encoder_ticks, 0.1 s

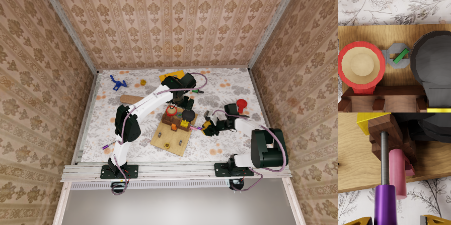R joints 3 79 31 -26 -52 -47, 220 -163 71, 13 80 -59, 87 -37 -32, 33. L joints -49 120 118 -72 -8 -25, 325 -29 175, 28 -12 -95, -39 -92 0, 92. Camera -169 16 958, 49 2 -87, -1 -100 -3
2085,2943,2400,1757,1452,1517,33,1493,3411,3392,1234,1957,1766,92

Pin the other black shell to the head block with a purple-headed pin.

2079,2959,2413,1707,1436,1500,33,1501,3410,3375,1233,1975,1782,93
